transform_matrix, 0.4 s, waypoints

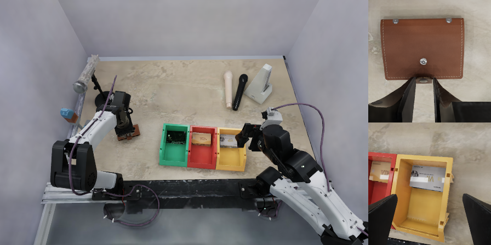R 171 -229 169, 81 20 -55, 6 -97 -25, 86. L 247 279 58, 30 11 -95, 30 -96 -2, 19. Camera -176 25 933, 48 0 -88, -2 -100 0
right matrix: 0.583 0.065 0.810 0.171 -0.164 -0.967 0.196 -0.229 0.796 -0.247 -0.553 0.169; gripper: 0.086
left matrix: 0.906 0.295 0.303 0.247 0.274 -0.955 0.111 0.279 0.322 -0.018 -0.947 0.058; gripper: 0.019

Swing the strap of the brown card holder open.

right matrix: 0.582 0.065 0.810 0.171 -0.165 -0.967 0.196 -0.229 0.796 -0.247 -0.552 0.169
left matrix: 0.756 0.087 0.649 0.285 0.063 -0.996 0.059 0.266 0.652 -0.004 -0.758 0.076; gripper: 0.006
